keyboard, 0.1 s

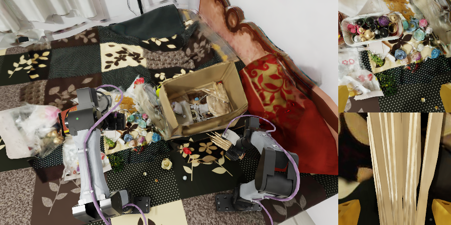R 306 952 364, -23 96 14, 62 3 78, 72. L -256 674 376, -2 88 47, 100 1 3, 93. Camera 951, -2 85 53, 100 2 0

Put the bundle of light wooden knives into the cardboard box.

R> f2 x1
